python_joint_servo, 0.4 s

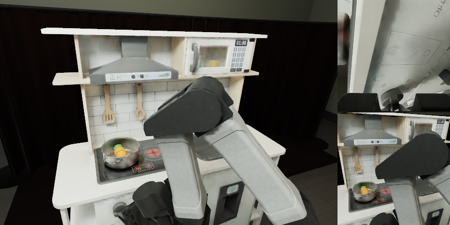R joints 52 134 28 74 32 96, 285 284 -62, 86 25 -45, -36 -33 -87, 11. Camera -146 322 424, 86 -34 -39, -35 -94 4
arm.servo_j([0.915, 2.331, 0.482, 1.290, 0.558, 1.673])
arm.gripper.move(0.011)

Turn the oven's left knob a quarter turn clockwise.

arm.servo_j([0.902, 2.409, 0.456, 1.415, 0.513, 1.933])
arm.gripper.move(0.005)
